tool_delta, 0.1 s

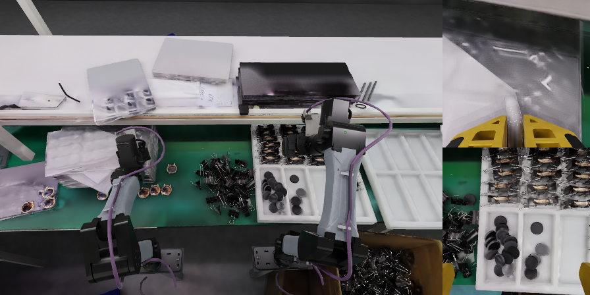R 276 617 400, -2 89 45, 100 1 4, 93. L -317 758 488, -29 54 79, 94 0 35, 8. Camera 920, 2 84 54, 100 -2 0

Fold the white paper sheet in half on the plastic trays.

L496500500500498500496
